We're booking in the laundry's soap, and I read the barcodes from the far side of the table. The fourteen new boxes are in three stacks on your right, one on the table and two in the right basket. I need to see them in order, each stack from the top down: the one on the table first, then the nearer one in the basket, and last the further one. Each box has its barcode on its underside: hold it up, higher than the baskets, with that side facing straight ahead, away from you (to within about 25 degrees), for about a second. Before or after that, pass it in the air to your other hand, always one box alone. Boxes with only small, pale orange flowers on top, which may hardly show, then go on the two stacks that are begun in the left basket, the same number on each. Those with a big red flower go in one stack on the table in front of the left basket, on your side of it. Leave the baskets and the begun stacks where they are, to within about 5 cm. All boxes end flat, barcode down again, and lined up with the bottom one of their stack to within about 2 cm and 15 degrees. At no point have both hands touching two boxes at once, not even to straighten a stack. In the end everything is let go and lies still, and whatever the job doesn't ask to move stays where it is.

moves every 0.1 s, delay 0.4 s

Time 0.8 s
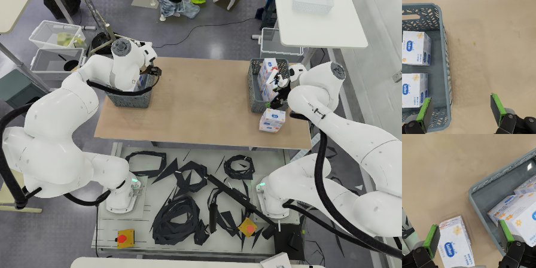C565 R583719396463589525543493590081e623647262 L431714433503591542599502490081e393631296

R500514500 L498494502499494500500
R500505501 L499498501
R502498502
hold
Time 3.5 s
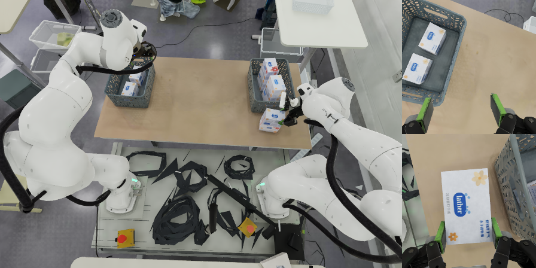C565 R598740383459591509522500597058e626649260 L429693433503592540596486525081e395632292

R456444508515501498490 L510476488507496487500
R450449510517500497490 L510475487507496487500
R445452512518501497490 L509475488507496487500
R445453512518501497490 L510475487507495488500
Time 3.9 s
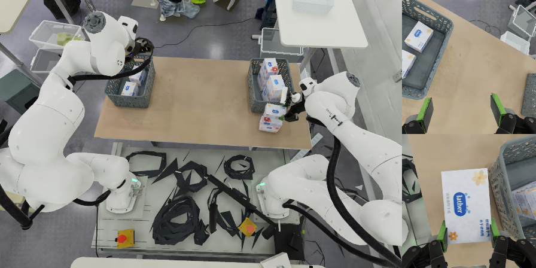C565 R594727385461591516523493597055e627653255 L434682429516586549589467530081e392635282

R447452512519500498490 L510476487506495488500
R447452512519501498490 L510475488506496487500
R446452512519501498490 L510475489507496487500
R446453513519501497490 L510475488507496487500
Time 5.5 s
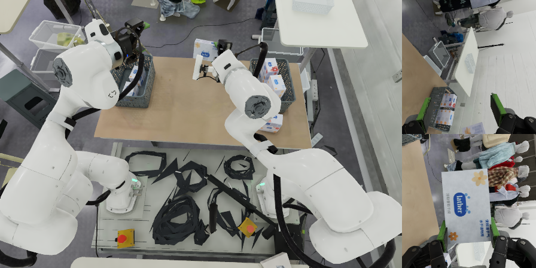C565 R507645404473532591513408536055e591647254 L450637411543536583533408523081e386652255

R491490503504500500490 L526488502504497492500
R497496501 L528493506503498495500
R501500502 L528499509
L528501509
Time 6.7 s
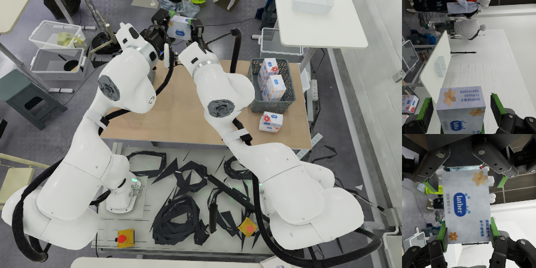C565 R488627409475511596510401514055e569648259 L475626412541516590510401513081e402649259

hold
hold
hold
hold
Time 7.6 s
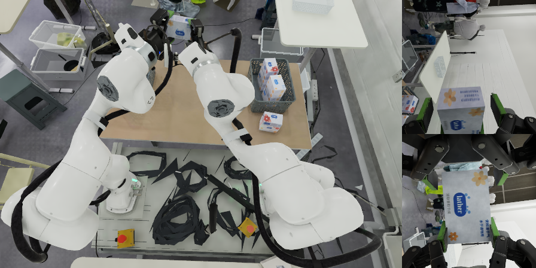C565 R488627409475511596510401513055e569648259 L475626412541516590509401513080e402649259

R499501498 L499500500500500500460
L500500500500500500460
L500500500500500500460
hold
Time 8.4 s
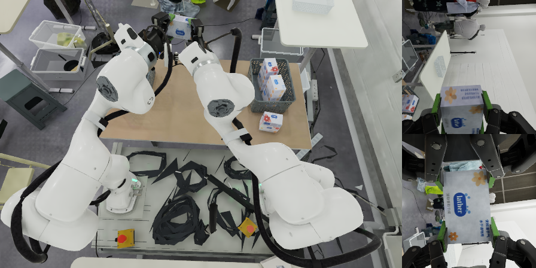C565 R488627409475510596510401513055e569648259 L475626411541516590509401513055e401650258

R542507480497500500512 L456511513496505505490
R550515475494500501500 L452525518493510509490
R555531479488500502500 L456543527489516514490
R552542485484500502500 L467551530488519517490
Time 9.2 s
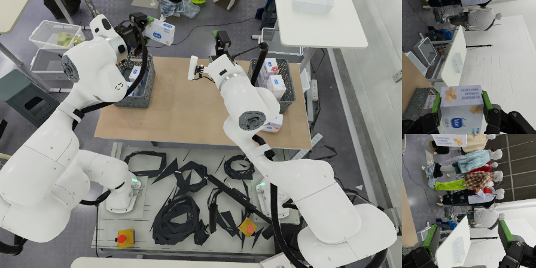C565 R509636398474521594512404525082e591652248 L453639421550533580528406521055e382644266

R548548493481500503500 L471554533486519518490
R547548493481500503500 L472554533486519518490
R547548493481499503500 L472555532486519519490
R547548493481499503500 L471553533486519519490
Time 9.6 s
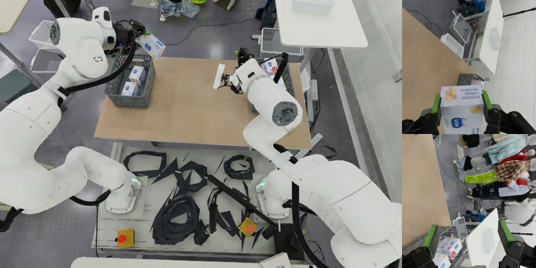C565 R529657395473545585516415550082e612654248 L440664434556562555559423526055e376636285

R547548493481499503500 L471553533486519519490
R547547493481500502500 L471553533486519519490
R547547493482499503500 L471553533486519519490
R548547494482500503500 L469553533486519518490
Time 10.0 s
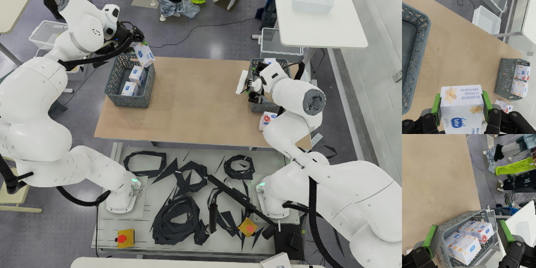C565 R546675392470563572519431569082e626660247 L429685445548582530581445521055e382631307

R548548494482500503500 L470554531486518518490
R549547494481500502500 L472555530487517517490
R549548496481500502500 L480553524490514514490
R548549496482500503500 L483551519492510510490
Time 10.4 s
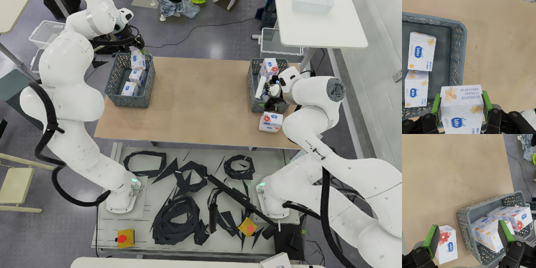C565 R565696389467579551521454586082e633665247 L417709458527596501596473504055e395635338

R541548497485500502500 L491536509496505505490
R536547497487500502500 L497524503
R523536499492500500500 L501513500
R514525501496500500500 L501513498
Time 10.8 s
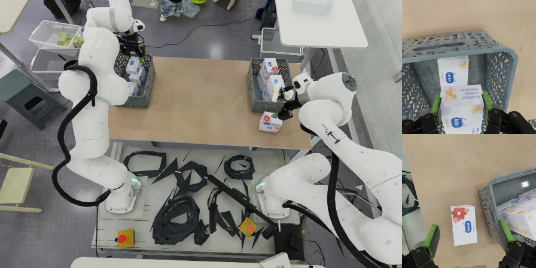C565 R586719384462589525523483596082e631661250 L404736471499598479598497481055e405654366

R504509502 L501509499
R504504501 L501503500
R503500502
R503500501
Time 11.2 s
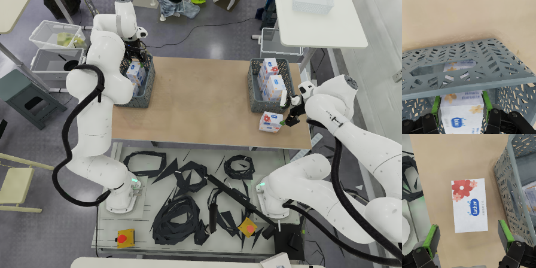C565 R597736383459591510523499597082e630653258 L402746473496597477598499479055e406659371

R503500501
R503500501
R503500501
R502501500
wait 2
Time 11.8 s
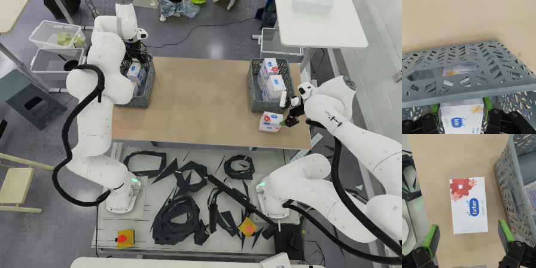C565 R597738383459591510523500597082e630652259 L402748473496597477598499479055e406659371

hold
hold
R500507500 L500500500500500500526
R500515501 L500500500500500500526
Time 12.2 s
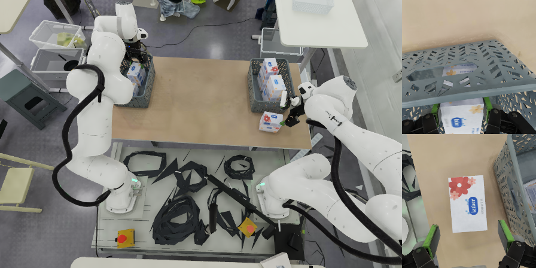C565 R598738383460591510523500597082e630652259 L402748473496597477598499479055e406659371

R499522501 L500491500500500500526
R499522502 L500482500500500500521
R499518501 L500478500500500501513
R499515502 L499482500500500501506
R499508501 L499493500
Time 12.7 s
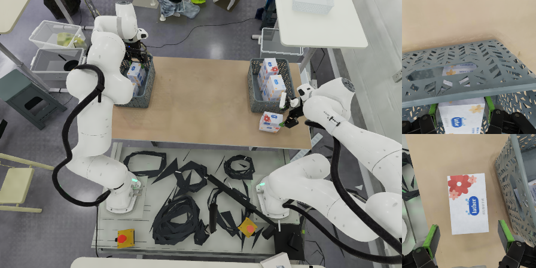C565 R598742383460591510523500597082e630651260 L403747472496597477598499479064e406659371

R499503501
L499502500
hold
hold
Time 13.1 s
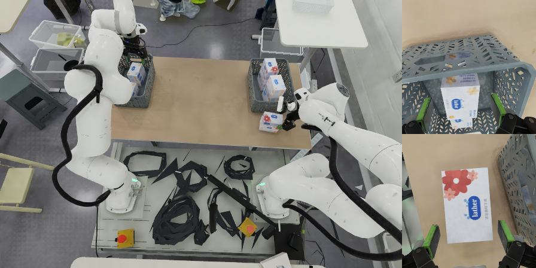C565 R598749383460591510523500597082e630649263 L403740472495597477598499478081e406658370

hold
R499499500500500500460 L504490495502497497500
R499499500500500500460 L509480488504494494500
R500498500500500500460 L515466479507490490500
R500498500500500500460 L517463475509489488500
R498486500500500500460 L519464475509489488500
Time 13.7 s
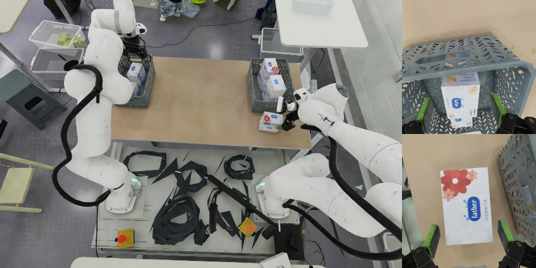C565 R598750383460591510523500597080e630648264 L403739472496597477598499479081e405656368

R496475500501500500460 L517466475508488488500
R485455503505500499460 L518465477508488488500
R476447504509500499460 L518464477509489488500
R462445506513501498490 L518464476509489488500
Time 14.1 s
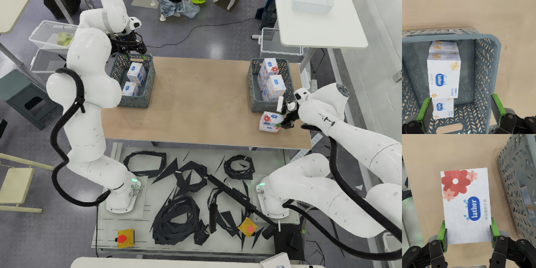C565 R598749383460591510523500597055e630650263 L409726465512598488599487492081e401645355

R457449507515501498490 L519465476509488488500
R450452510517501497490 L518465476509488488500
R449454511517500497490 L518464476509489489500
R450454511517500497490 L518463476508489489500
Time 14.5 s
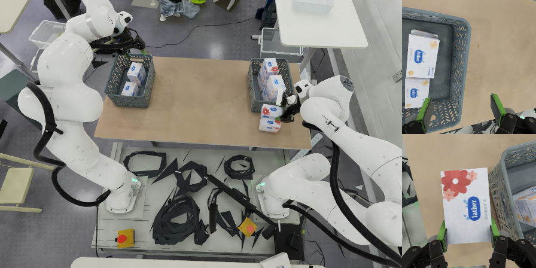C565 R590730386461590519522490597055e631656255 L416710456530595503595470506081e393634335

R450453511517501498490 L518464477508488488500
R450452510517501498490 L518464478509488488500
R451453510517501497490 L517465477509488488500
R451454512517501497490 L517464476508488488500
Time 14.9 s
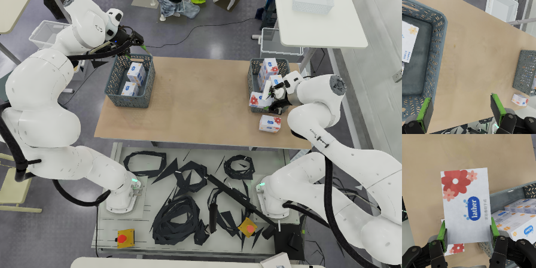C565 R571710390465584540521465591055e632661250 L424694446544588521587453517081e384631314

R451453513518501497490 L517464477508489489500
R452454513517501497490 L517464477509489489500
R452453514517502497490 L517464477509488489500
R451452514517501497490 L516465477509488488500
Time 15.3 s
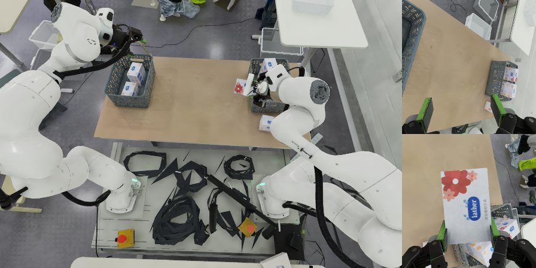C565 R551689394468572561520442579055e629658252 L431678437553575539573436524081e377633295

R451452514518501497490 L516464477508488488500
R452453513518501497490 L516464478508488488500
R451453513518502497490 L516464477508488489500
R450453513518501497490 L516463477508488489500
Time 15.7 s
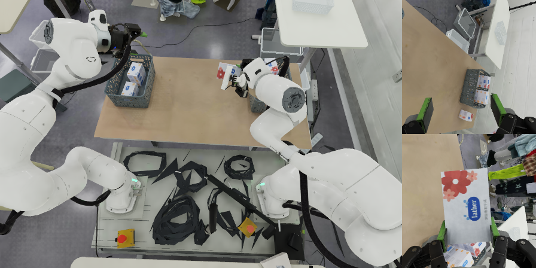C565 R533672398470558575518426565055e618650254 L437664429556562555559424526081e373638280

R450453514518501497490 L516464478508488489500
R453456513516501498490 L516464479508488489500
R455458513515501498490 L516465479508488489500
R467470510511500499490 L521469483508489490500
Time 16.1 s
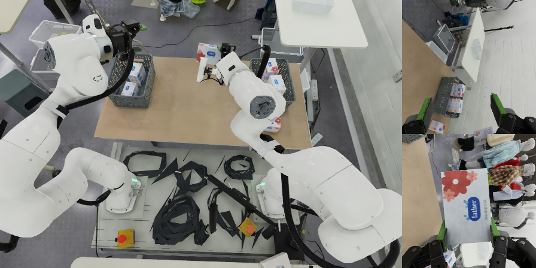C565 R510649403473535590514409540055e597646255 L445646419554542573537410524081e375646265

R478481508507500499490 L525474487507490491500
R491494504 L531485497504493494500
R496497501 L531492503502496497500
R500502502 L531498509
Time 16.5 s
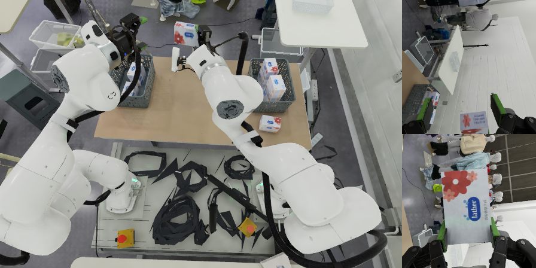C565 R494632407474517595510403520055e578646258 L451632411548527584521404519081e382651256

R500502502 L530501511
R500502502 L526503510
R499502501 L522502508
R499501501 L512500505
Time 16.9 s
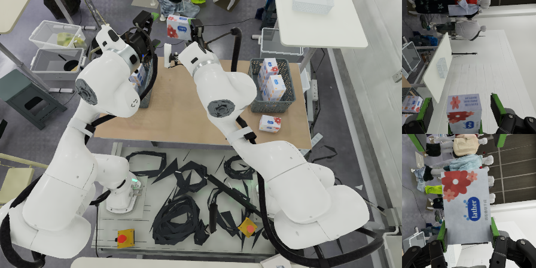C565 R488627408475511596509401513055e572647259 L463625408541517590510401514081e395653253

L504499502
hold
hold
hold
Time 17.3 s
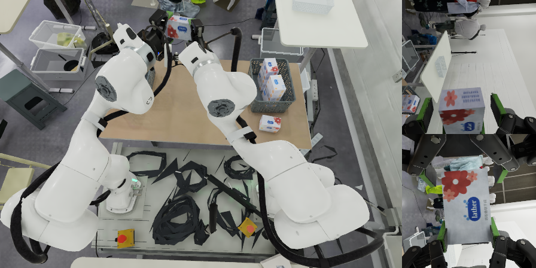C565 R488627409475511596509401514055e572647260 L475626411541516590510401513081e401650258

hold
L499500499500500499460
L499500499500500500460
L499500499500500500460
L499500499500500500460
L500499500500500500460
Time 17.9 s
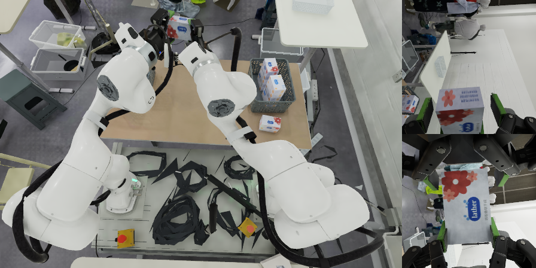C565 R488627409474511596509401514055e572646260 L475626412541516590510401513080e402650258

L500499500500500500460
L500499500500500500460
R500501499500500500527 L500499500500500500460
R500501498500500500527
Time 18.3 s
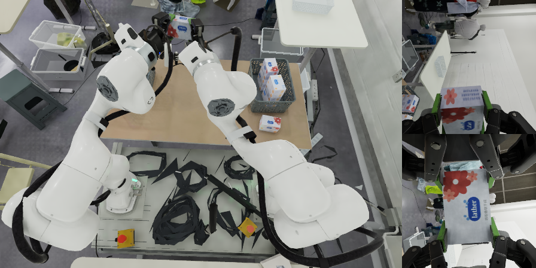C565 R488627409475511596509401514055e571646260 L475626411541516590510401513055e402650258

R511501492500500500527 L487498502
R523501486500500500520 L474499504
R543508477497500501512 L455512503495499500490
R552516472494500501500 L448526499491500501490
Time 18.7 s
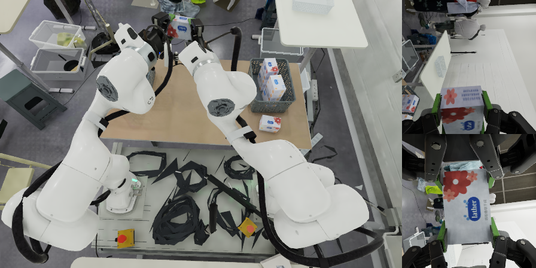C565 R488627409475511596509401514058e572647259 L475626411541516590510401513055e401650258

R556535478488500501500 L451544492485499502490
R552547485484500502500 L461555487482499502490
R549554493481500503500 L467563486480498503490
R549551493481500503500 L463560487480497502490
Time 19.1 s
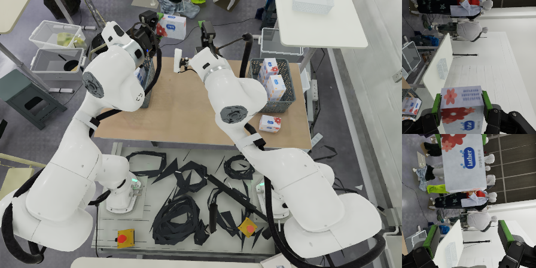C565 R499629403474513596510402516081e581648254 L462629413540520589509402518055e397650257

R548552491481499502500 L464560487479498502490
R547552491481499503500 L465559487480498502490
R547552492481499503500 L465560487480498502490
R547551493482499503500 L465560487480498502490
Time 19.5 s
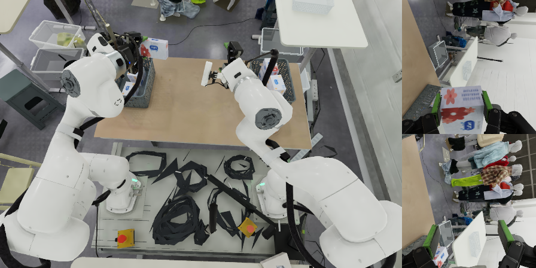C565 R520649397474534590514409538081e604651249 L445652409537544582511411543055e393657249

R547551492482499503500 L465559487480498502490
R547552492481499503500 L465559488480498502490
R546552492481499503500 L465560489480499502490
R546550493481499504500 L465559489480499502490
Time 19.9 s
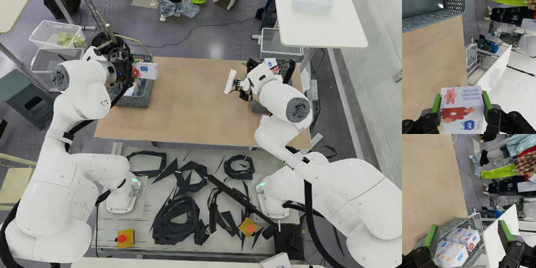C565 R539671394472556578518424562081e623657249 L430677404533568565512428569055e393660247

R546551493482500504500 L466558489480498502490
R547551493482500503500 L466558489480498502490
R547551493482500503500 L467560489480499502490
R547551494481499503500 L467561490481499501490
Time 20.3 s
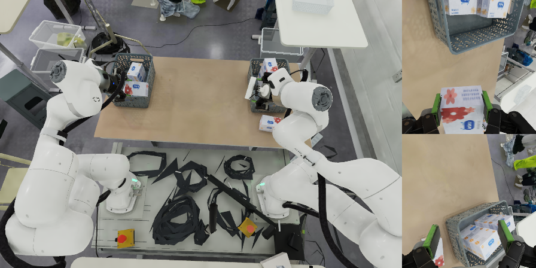C565 R558693390468574559520445581081e634664248 L415703399529585543511452587055e395655252

R546551495482499503500 L472562492484499501490
R546552496482499503500 L476564494487499501490
R540551496485500503500 L485561496491500501490
R535551497487500502500 L490556498495500501490
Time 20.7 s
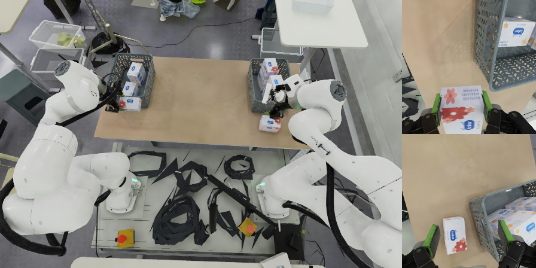C565 R576715386464586537523470593081e635666248 L401728393525595517509481598055e397644266

R521538499492500501500 L496538500
R511527501496500501500e505490519 L500526500
R503510502e507500507 L503516501
R502504500 L502515500
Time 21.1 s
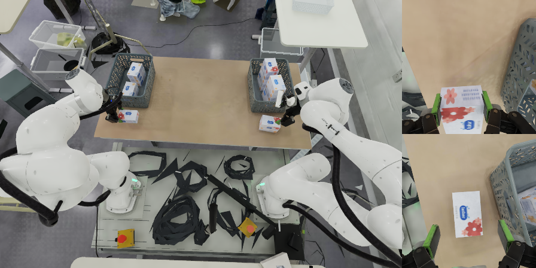C565 R593737383460591515523494597081e633657256 L392753390524597499507499600055e395634286

L501510500
L501503501
hold
hold
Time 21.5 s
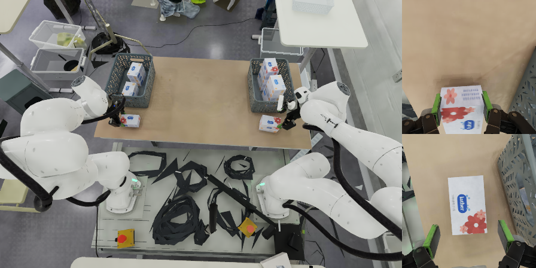C565 R597747383459591509523500597081e634652263 L391764390523597499507499600055e394631296

L502500499
hold
hold
hold
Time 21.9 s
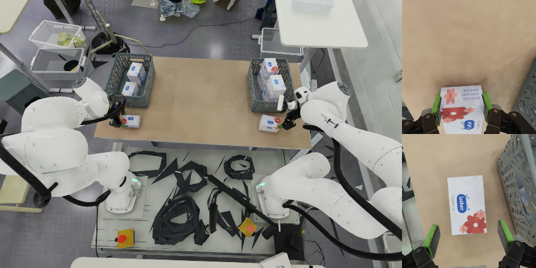C565 R598747383459591510523500597081e634652262 L391765391523597499507499600055e393631298

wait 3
R500507500 L500500500499500500527
R500515500 L500500500499500500527
R500522501 L500490501500500500527
R500523502 L499482501500500500521
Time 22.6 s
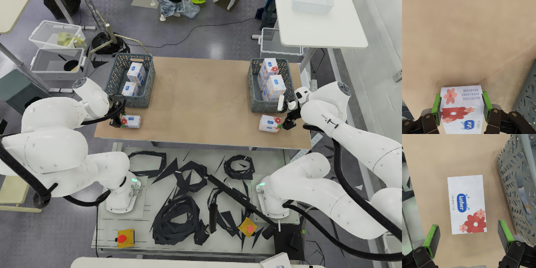C565 R598747383459591510523500597081e634652262 L392766390523597499507499600055e393631298

R499520502 L499478499500500500514
R500517502 L498482498499500500506
R500509502 L499492498
R501503502 L499498499
